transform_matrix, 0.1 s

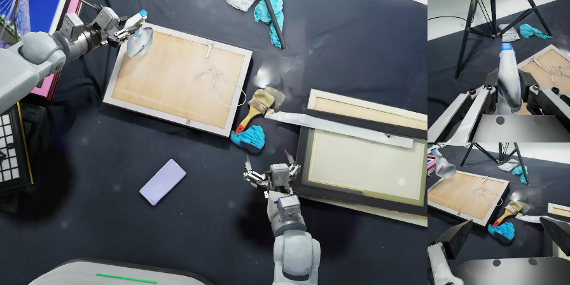R 414 -325 239, 78 23 -59, 27 -96 -2, 101. L 740 83 228, 61 -55 -57, -67 -74 0, 26. Camera 290 -197 1246, 13 2 -99, 13 -99 0
right matrix: 0.570 0.270 0.776 0.414 0.147 -0.963 0.227 -0.325 0.809 -0.015 -0.588 0.239; gripper: 0.101
left matrix: 0.424 -0.671 0.608 0.740 -0.384 -0.742 -0.550 0.083 0.820 -0.001 -0.573 0.228; gripper: 0.026

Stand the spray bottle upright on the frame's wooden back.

left matrix: 0.426 -0.662 0.617 0.753 -0.380 -0.750 -0.542 0.096 0.821 -0.004 -0.571 0.220; gripper: 0.000
